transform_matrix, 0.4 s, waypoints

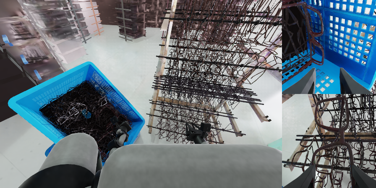R 357 -250 664, 97 5 -23, 1 -99 -16, 39. L 429 172 540, 81 -7 -58, 33 -76 55, 27. Base. Camera 66 60 1238, 70 0 -72, 0 -100 0
right matrix: 0.237 0.007 0.971 0.357 -0.156 -0.987 0.045 -0.250 0.959 -0.162 -0.233 0.664; gripper: 0.039
left matrix: 0.481 0.332 0.811 0.429 0.642 -0.764 -0.068 0.172 0.597 0.553 -0.581 0.540; gripper: 0.027
base: 0.000 0.000 0.000

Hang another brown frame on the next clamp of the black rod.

right matrix: 0.277 -0.110 0.955 0.392 -0.033 -0.994 -0.105 -0.278 0.960 -0.002 -0.279 0.651; gripper: 0.034
left matrix: 0.458 0.379 0.804 0.455 0.640 -0.768 -0.002 0.185 0.617 0.516 -0.594 0.520; gripper: 0.028
base: 0.000 0.000 -0.001
